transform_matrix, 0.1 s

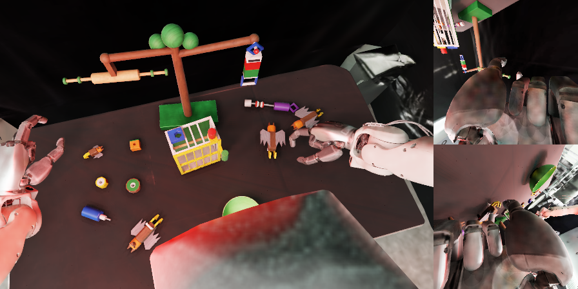R 379 -265 71, -9 62 -78, -99 6 15, 38, tips -45 -74 199, -42 -119 199, -23 -78 100, -3 -80 92, 15 -86 82. L 545 345 221, 70 -53 -48, 68 32 66, 46, tips -47 75 197, -47 131 198, -19 78 98, 0 79 93, 19 85 82. Camera 190 34 806, 35 -10 -93, -27 -96 0
right matrix: -0.139 -0.986 -0.088 0.379 -0.784 0.055 0.618 -0.265 -0.605 0.155 -0.781 0.071; gripper: 0.038; thumb: -0.045 -0.074 0.199; index: -0.042 -0.119 0.199; middle: -0.023 -0.078 0.100; ring: -0.003 -0.080 0.092; little: 0.015 -0.086 0.082
left matrix: 0.197 0.684 0.703 0.545 0.787 0.318 -0.529 0.345 -0.585 0.657 -0.475 0.221; gripper: 0.046; thumb: -0.047 0.075 0.197; index: -0.047 0.131 0.198; middle: -0.019 0.078 0.098; ring: 0.000 0.079 0.093; little: 0.019 0.085 0.082

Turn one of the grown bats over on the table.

right matrix: -0.472 -0.882 -0.007 0.376 -0.547 0.287 0.786 -0.258 -0.691 0.375 -0.618 0.075; gripper: 0.037
left matrix: 0.196 0.685 0.702 0.545 0.786 0.318 -0.530 0.345 -0.586 0.656 -0.476 0.221; gripper: 0.045
